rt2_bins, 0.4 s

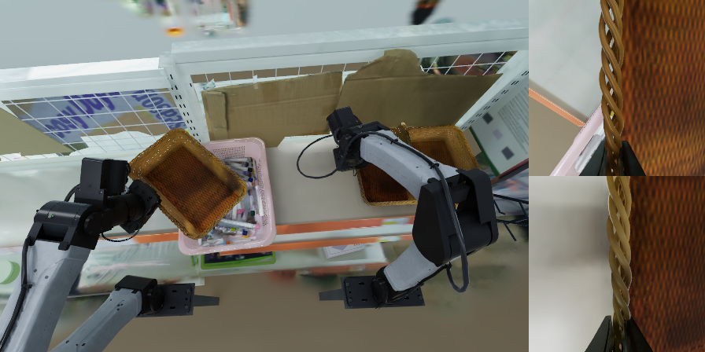R 362 -282 88, 28 -37 -89, -1 -93 38, 8. L 215 267 194, 45 -11 -89, 64 -65 41, 9. Camera -16 -4 790, 44 0 -90, -4 -100 -2

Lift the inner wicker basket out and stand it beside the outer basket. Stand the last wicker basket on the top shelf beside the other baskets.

0 128 128 129 128 127 128 255 131 115 128 129 128 119 255
